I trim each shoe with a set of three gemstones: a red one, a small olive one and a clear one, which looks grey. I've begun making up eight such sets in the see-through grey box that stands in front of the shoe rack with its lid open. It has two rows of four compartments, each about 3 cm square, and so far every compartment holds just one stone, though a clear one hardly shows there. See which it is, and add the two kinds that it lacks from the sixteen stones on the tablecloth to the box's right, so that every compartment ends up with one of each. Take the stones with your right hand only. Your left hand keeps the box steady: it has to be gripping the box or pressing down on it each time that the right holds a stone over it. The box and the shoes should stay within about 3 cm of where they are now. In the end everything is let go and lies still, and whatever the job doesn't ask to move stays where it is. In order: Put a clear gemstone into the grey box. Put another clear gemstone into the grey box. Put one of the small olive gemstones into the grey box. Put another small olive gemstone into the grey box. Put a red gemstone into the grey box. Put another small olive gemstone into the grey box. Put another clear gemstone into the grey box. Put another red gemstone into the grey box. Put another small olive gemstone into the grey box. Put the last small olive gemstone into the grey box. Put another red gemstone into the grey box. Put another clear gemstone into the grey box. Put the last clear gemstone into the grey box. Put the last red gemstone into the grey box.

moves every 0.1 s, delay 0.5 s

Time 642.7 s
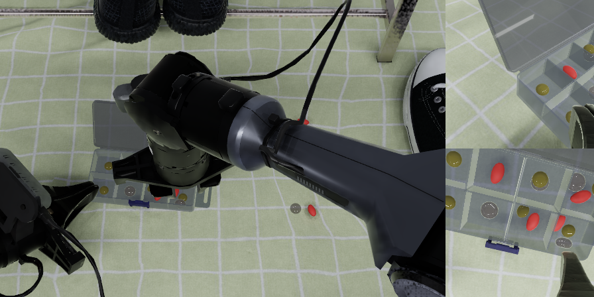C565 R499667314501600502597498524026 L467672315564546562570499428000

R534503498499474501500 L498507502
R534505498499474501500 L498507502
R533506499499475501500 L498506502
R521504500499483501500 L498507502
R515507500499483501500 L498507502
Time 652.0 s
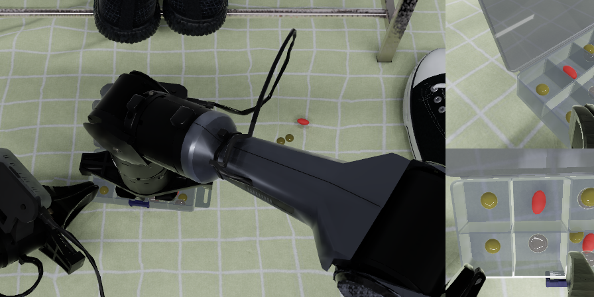C565 R486673315500600505599501489018 L467672315564546562570500428000

R542486498498491499500 L498506502
R541490498498493500500 L498506502
R539493498498493501500 L498507502
R539495498499492501500 L498507502
R537497498499492501500 L498506502
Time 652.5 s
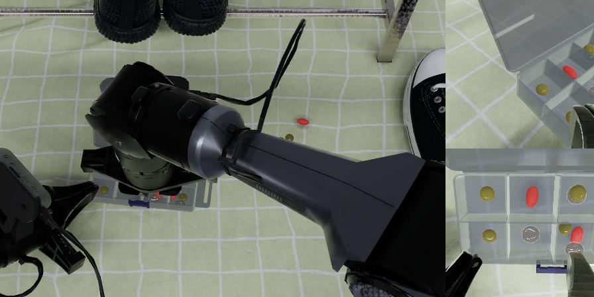C565 R490668314500600505600500495019 L467672315564546562570500428000

R538498498499492501500 L498506502
R539500498499492501500 L498507502
R536500498499493501500 L498507502
R537502498499493501500 L498506502
R539503497499493501500 L498507502
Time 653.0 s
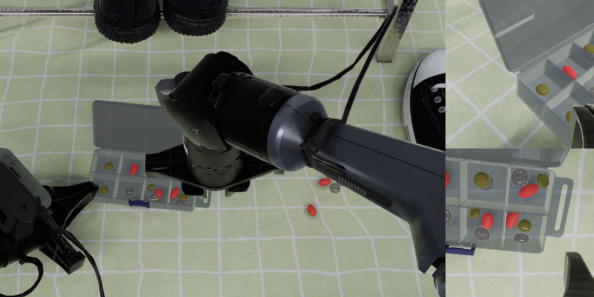C565 R508666313502600502600498505021 L467672315564546562570500428000

R536503497499493501500 L498507502
R530508498499492501500 L498506502
R524512499499492502500 L498507502
R518512499499493502500 L498507502
R509511499499496502500 L498506502
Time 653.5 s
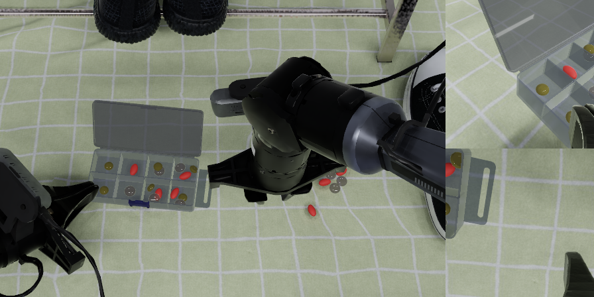C565 R524667312503600500599497515021 L467672315564546562570500428000

R503511500 L498507502
R500508500 L498507502
R500509499 L498506502
R501510498 L498506502
R501510498 L498507502
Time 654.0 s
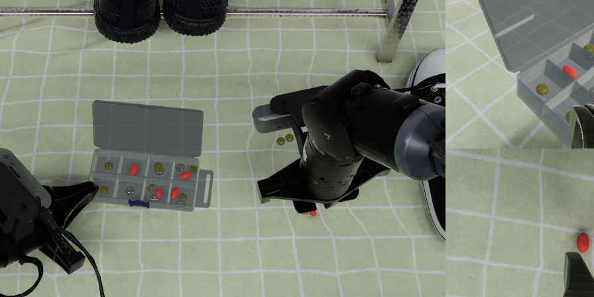C565 R535672311503600498597498525021 L467672315564546562570500428000

R501510498 L498507502
R501510499 L498506502
R501508499 L498506502
R501507498 L498507502
R501506498 L498507502
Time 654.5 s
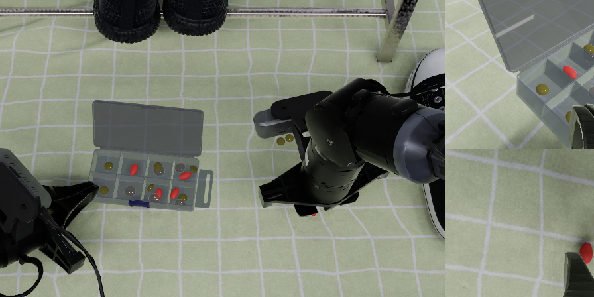C565 R534675311502600499597499525021 L467672315564546562570500428000

R501505498 L498506502
R501503498 L498506502
R501502498 L498507502
R501502498 L498507502
R501502498 L498507502
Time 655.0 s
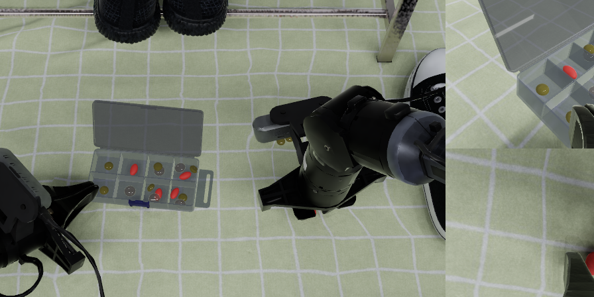C565 R534678312502600499597499525021 L467672315564546562570500428000

R501502499 L498506502
L498506502
L498507502
L498507502
L498506502
R501500500500500499479 L498507502
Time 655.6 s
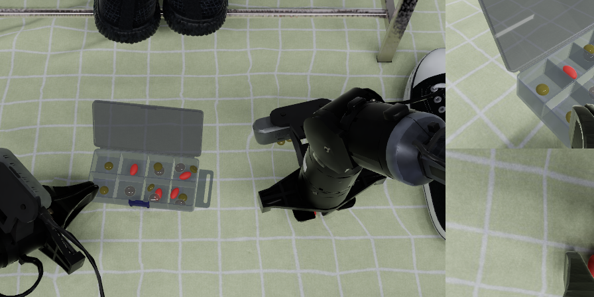C565 R534679311501600498597499525021 L467672315564546562570500428000

R501501499500500499479 L498507502
R501501499500500499492 L498506502
R501500499500500499492 L498506502
R501500499500499499492 L498507502
R501489499 L498506502
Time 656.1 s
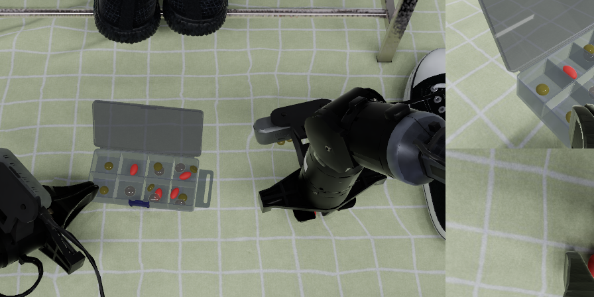C565 R534679311501600498597500525009 L467672315564546562570500428000

R501478499 L498507502
R491473501501503500492 L498507502
R480469505502507501492 L498506502
R467472509503509502492 L498506502
R460476510503508502492 L498507502
R461481509502507502492 L498507502
R461487508502507501492 L498506502
R460490508502508501492 L498506502
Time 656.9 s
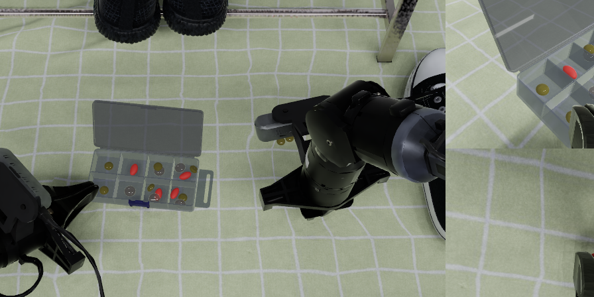C565 R533674311501600497598499522009 L467672315564546562570500428000

R461491508501508501492 L498507502
R460491509501507501492 L498507502
R458492509502507501492 L498506502
R460493508502507501492 L498506502
R460494507502507501492 L498507502
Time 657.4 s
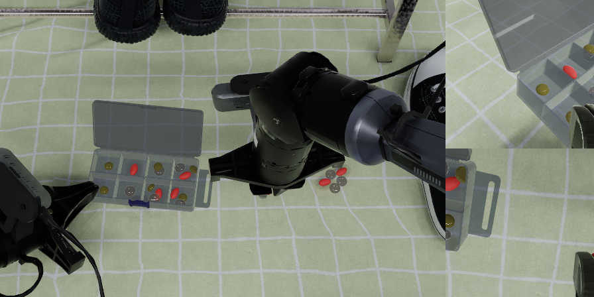C565 R517669315498600500599502511009 L467672315564546562570500428000

R463495507501507501492 L498507502
R468495507501506501492 L498507502
R473495505501505500492 L498507502
R478496504501506500492 L498506502
R482496502501506500492 L498506502
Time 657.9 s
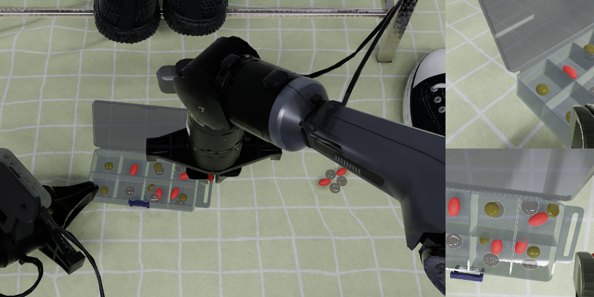C565 R500669319497600501600503502009 L467672315564546562570500428000

R486497502501506500492 L498507502
R489496502501505500492 L498507502
R493497501501503500492 L498506502
R496499500 L498507502
R497500500 L498507502
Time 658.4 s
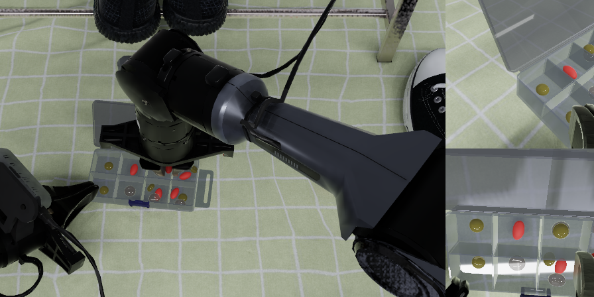C565 R489670322496600502600504494009 L467672315564546562570500428000

R497502500 L498506502
R497501500 L498506502
R497499500 L498507502
R498497500 L498507502
R498496500 L498506502
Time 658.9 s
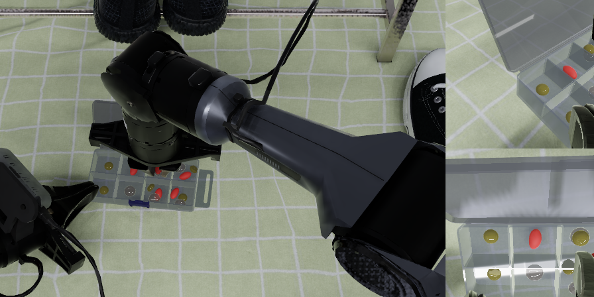C565 R487672322497600501599503489009 L467672315564546562570500428000

R498496499 L498506502
R498496499 L498507502
R498496500 L498507502
R498496500 L498506502
R499496500 L498506502
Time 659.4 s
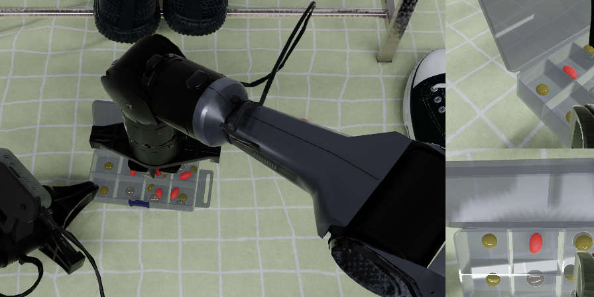C565 R487673322497600501599503489009 L467672315564546562570500428000

R499497500 L498507502
R499497501 L498507502
R500497501 L498506502
R500497501 L498506502
R500497501 L498507502
R500498500 L498507502
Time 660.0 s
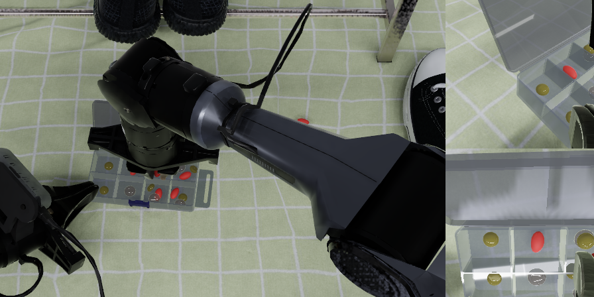C565 R487673322497600502599503489009 L467672315564546562570500428000

L498507502
L498507502
L498506502
L498507502
R500503500 L498507502
R500506500 L498506502
R500506500 L498506502
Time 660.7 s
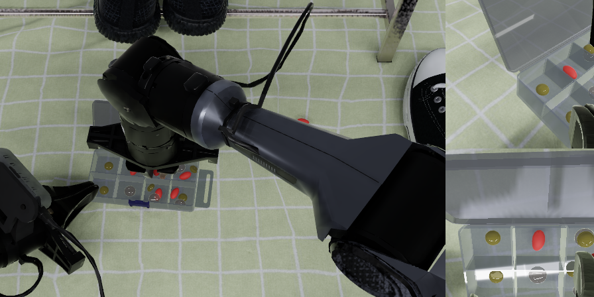C565 R487673322497600502599503489009 L467672315564546562570500428000

R500505500 L498507502
R501505499500500499514 L498507502
R501506499500500499506 L498506502
R501506499 L498507502
R501506499 L498507502
R500505499 L498506502
R500504499 L498507502
R500503499 L498507502
R501493499 L498506502
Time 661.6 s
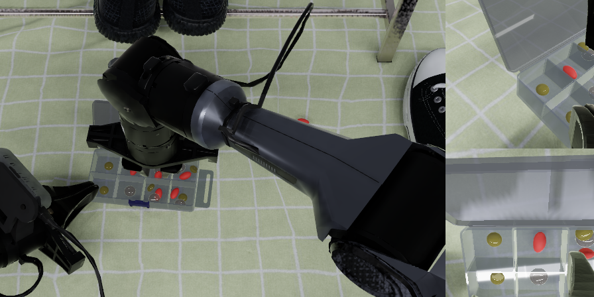C565 R487673322497600503599504489015 L467672315564546562570500428000

R501483500 L498507502
R508481498499508500500 L498507502
R513479496499515500500 L498506502
R524481497499521500507 L498506502
R534485498498523499507 L498507502
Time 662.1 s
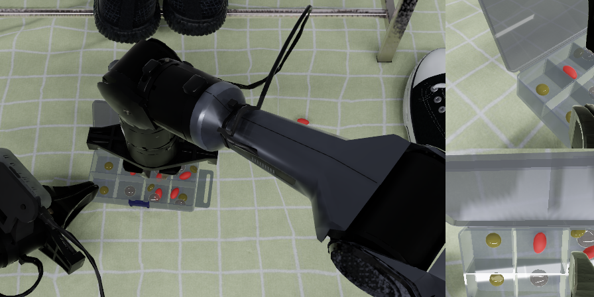C565 R487673322497600503599504489015 L467672315564546562570500428000

R541491504498524499500 L498507502
R543495508499525500500 L498506502
R542498511499525500500 L498506502
R540499513500525500500 L498507502
R538500516500524500500 L498507502
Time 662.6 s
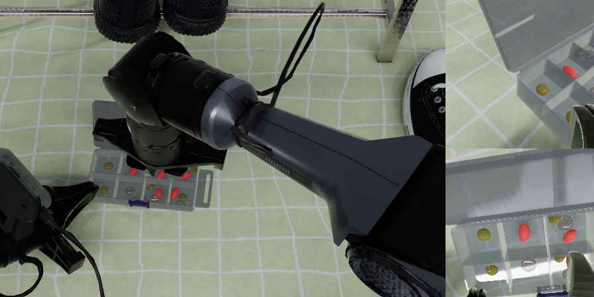C565 R492668320498600502596502471021 L467672315564546562570500428000

R536500517500523500500 L498506502
R525499513500516501500 L498506502
R521500513500514501500 L498507502
R519500513500513501500 L498507502
R518501513500514501500 L498506502
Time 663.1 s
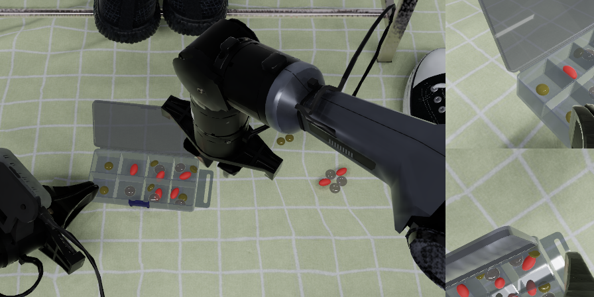C565 R510669323501600499580499440021 L467672315564546562570500428000

R515501510500512500500 L498506502
R511501509499510500500 L498507502
R509501509499509500500 L498507502
R508502509499508500500 L498506502
R506501510500508501500 L498506502
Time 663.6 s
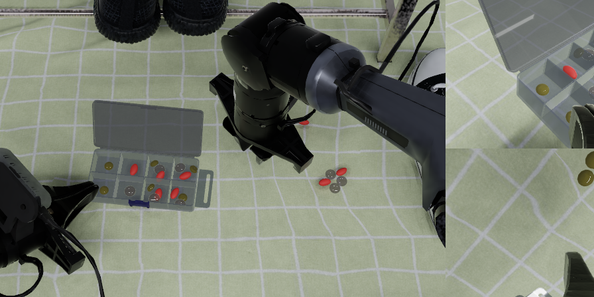C565 R519670328501600499566498425021 L467672315564546562570500428000

R506500510500508501500 L498507502
R505499510500508501500 L498506502
R504499510500507501500 L498506502
R502498507500505500500 L498507502
R501498504 L498507502
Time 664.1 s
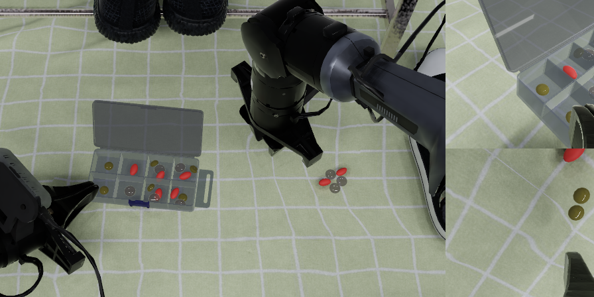C565 R523672331502600498556498417021 L467672315564546562570500428000

R501498502 L498506502
R501498502 L498506502
R501497502 L498507502
R501497502 L498507502
R502498501 L498506502
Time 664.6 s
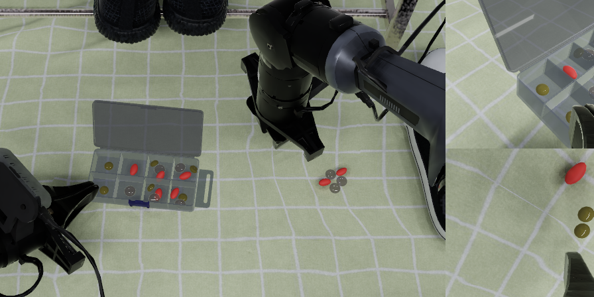C565 R524672333501600499550498413021 L467672315564546562570500428000

R502499501 L498506502
L498507502
L498507502
L498506502
L498506502
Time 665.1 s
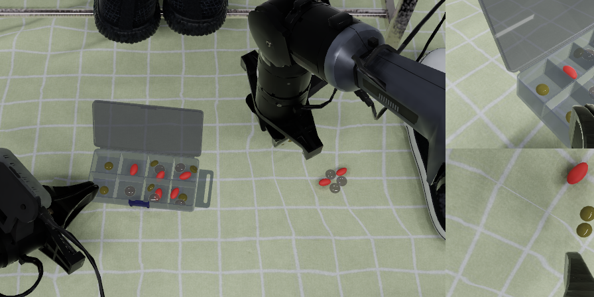C565 R524672334501600499550498413021 L467672315564546562570500428000

R500505500500503501500 L498507502
R501510501500506501500 L498507502
R501514501500505501500 L498506502
R500515499499503500500 L498506502
R499514498 L498507502
R499510498 L498507502
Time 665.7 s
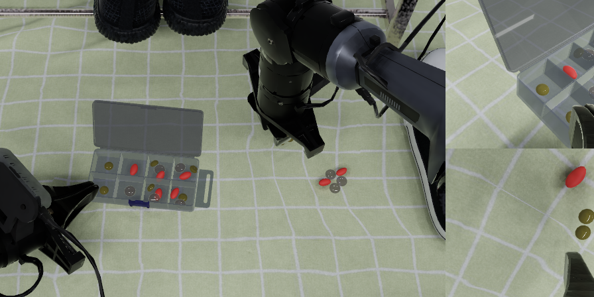C565 R524672334502600498549498413021 L467672315564546562570500428000

R499510498 L498506502
R499511498 L498506502
R499510497 L498507502
R500509497 L498507502
R500508497 L498506502
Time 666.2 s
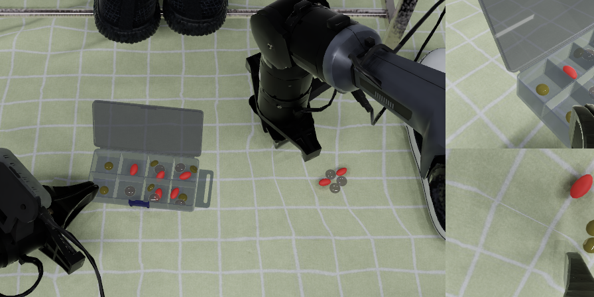C565 R525676335502600498545497411021 L467672315564546562570500428000

R499506498 L498506502
R499505498 L498507502
R499504498 L498507502
R499503498 L498506502
R499503498 L498506502
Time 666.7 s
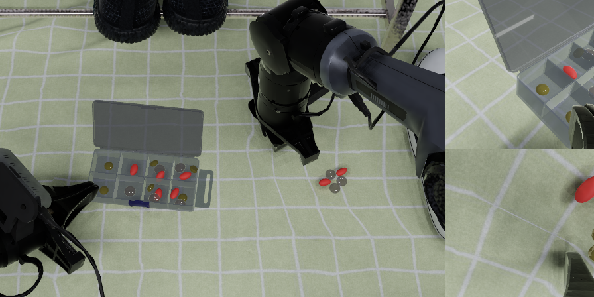C565 R525678334502600498545497411021 L467672315564546562570500428000

R499502498 L498507502
R500502497 L498507502
R500502497 L498506502
R500502498 L498506502
R500502498 L498507502
R500502498 L498507502
R500502498 L498506502
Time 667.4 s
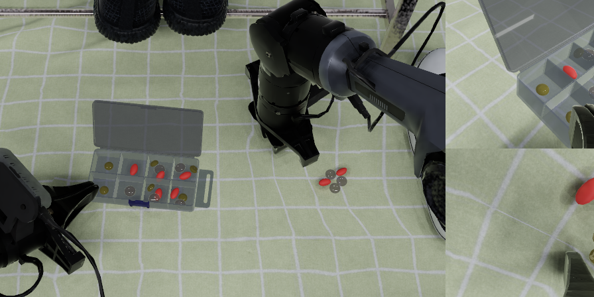C565 R525679334502600498545497411021 L467672315564546562570500428000

R500501498 L498506502
R501501499500500500479 L498507502
R501502499500500500479 L498507502
R502501498499500499492 L498506502
R501501498499500499491 L498506502
R501501498499500499491 L498507502
R501489498 L498507502
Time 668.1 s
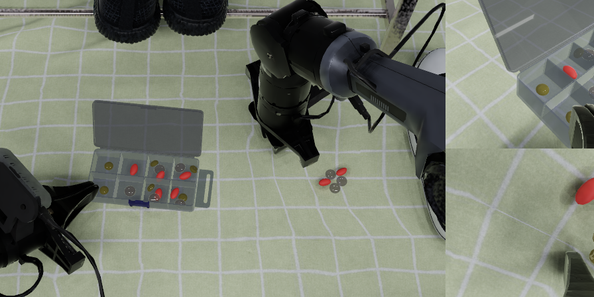C565 R524679335501600499545499411009 L467672315564546562570500428000

R502478498 L498506502
R496475490500492501491 L498507502
R487472487503484503491 L498507502
R474471484506478505491 L498506502
R467474481506477505491 L498506502
R469478486506482505491 L498507502
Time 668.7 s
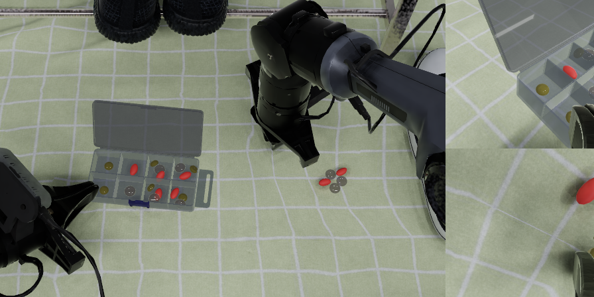C565 R526679333503600496545495411009 L467672315564546562570500428000

R466480490507482506491 L498507502
R461481492507481506491 L498506502
R464482496507483506491 L498506502
R459482499507482506491 L498507502
R453482502508481507491 L498507502
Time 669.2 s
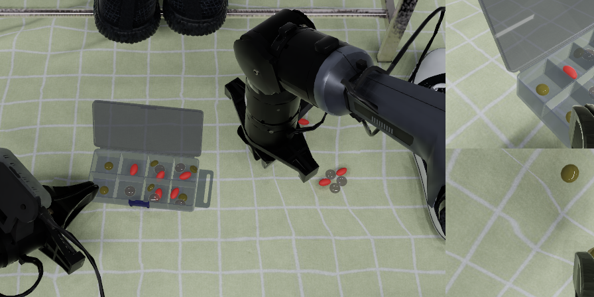C565 R518672323502600496564496424009 L467672315564546562570500428000

R458484503507483506491 L498507502
R457488504507483505491 L498506502
R454489505507481505491 L498506502
R459489506507483505491 L498507502
R461490509507483504491 L498507502
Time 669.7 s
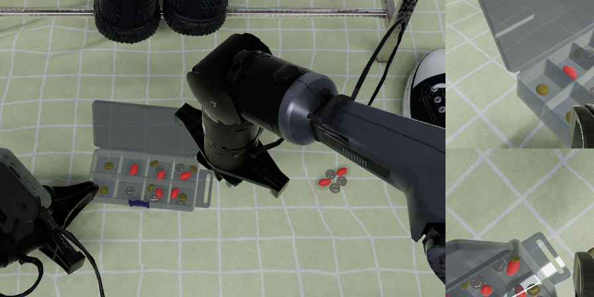C565 R505669318498600500580501441009 L467672315564546562570500428000

R463490511506484503491 L498506502
R466490513506485503491 L498507502
R472490512505487503491 L498507502
R479491514505486502491 L498506502
R483491516505484502491 L498506502
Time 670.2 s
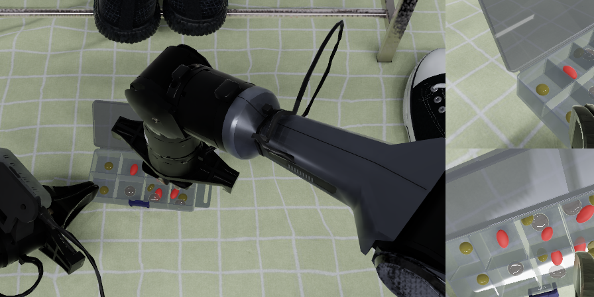C565 R490670317494600503592507461009 L467672315564546562570500428000

R486491516505484502491 L498507502
R488489514505488502491 L498507502
R490491511505493503491 L498506502
R492493509504496503491 L498506502
R492495509504498503491 L498507502
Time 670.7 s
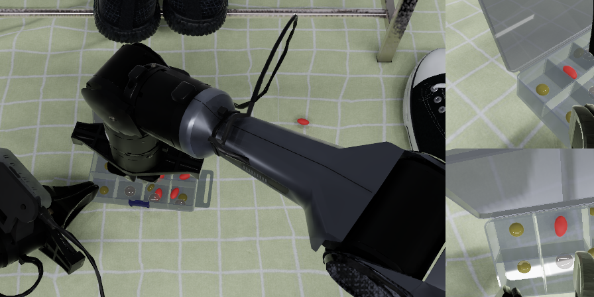C565 R481672320494600503597507478009 L467672315564546562570500428000

R493497508504498503491 L498507502
R493496508504498504491 L498506502
R493495508504499504491 L498506502
R493495508504499503491 L498507502
R493495508504499503491 L498507502
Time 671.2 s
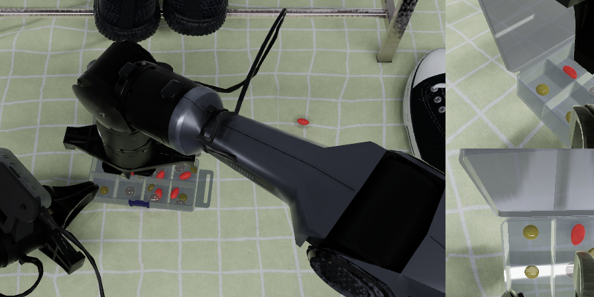C565 R480673321494600503599506488009 L467672315564546562570500428000

R493495508504499503491 L498506502
R493495508504499503491 L498507502
R494495507503499503491 L498507502
R494496507503499503491 L498506502
R496495505503499502491 L498506502
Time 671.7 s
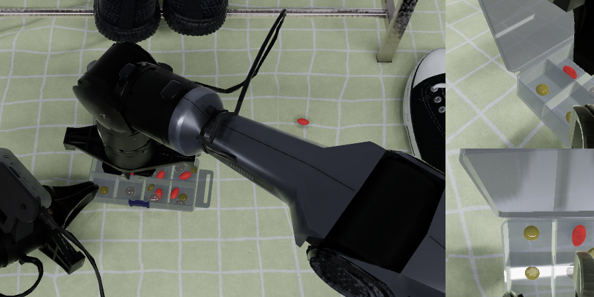C565 R480673321494600504599506488009 L467672315564546562570500428000

R498494504 L498507502
R499494502 L498507502
R499494501 L498506502
R499495500 L498506502
R499495500 L498506502
R499496500 L498507502
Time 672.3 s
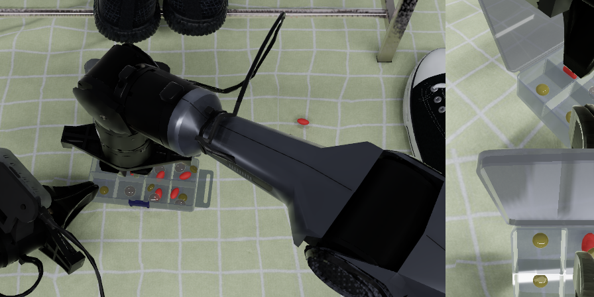C565 R478674323492600506599509489009 L467672315564546562570500428000

R500497501 L498506502
R500498500 L498506502
L498507502
L498507502
L498506502
L498506502
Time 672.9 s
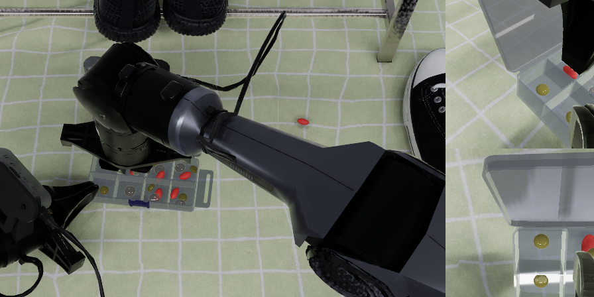C565 R478673323492599507599509489009 L467672315564546562570500428000

R500504500 L498507502
R500507500 L498507502
R500507500 L498506502
R500506500 L498506502
R501507499499500499514 L498507502
R502507499499500499506 L498507502
R502507499 L498506502
R502507499 L498507502
R501506499 L498507502
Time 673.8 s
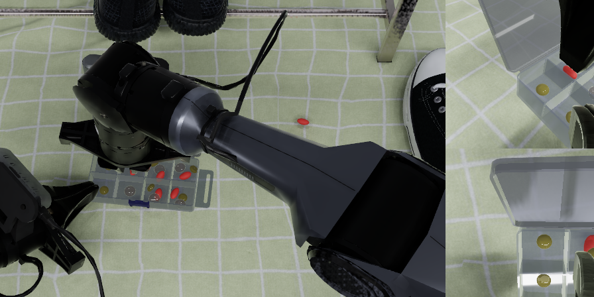C565 R478673324491599507599510489009 L467672315564546562570500428000

R501506499 L498506502
R502505498 L498506502
R501493499 L498507502
R501482499 L498507502
R510477494499500499500 L498506502
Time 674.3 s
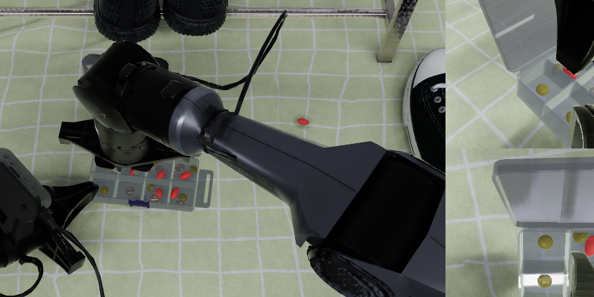C565 R478673324491599507599510490015 L467672315564546562570500428000

R518475489498500498500 L498506502
R530478490498500498509 L498507502
R539484493498500498509 L498507502
R545488496498501498505 L498506502
R531490500 L498506502
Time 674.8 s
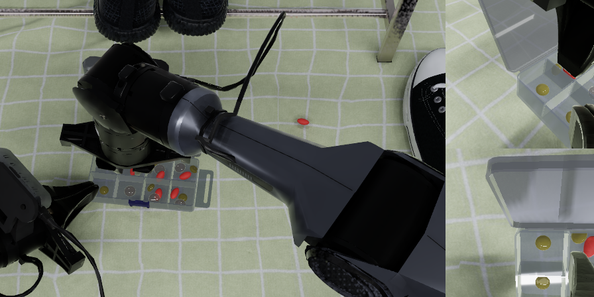C565 R479672323492599506599509490015 L467672315564546562570500428000

R529493503 L498507502
R532496505499500501500 L498507502
R539498507499500500500 L498506502
R528497506 L498507502
R527498509500501500500 L498507502
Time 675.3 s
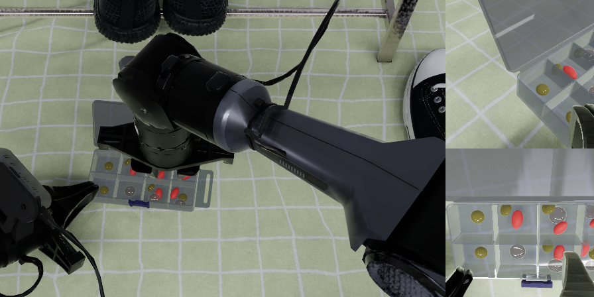C565 R494667319497600503599503490024 L467672315564546562570500428000

R530500511 L498506502
R537501514499501500500 L498506502
R528500511 L498507502
R526501514499500500500 L498507502
R527504518 L498506502
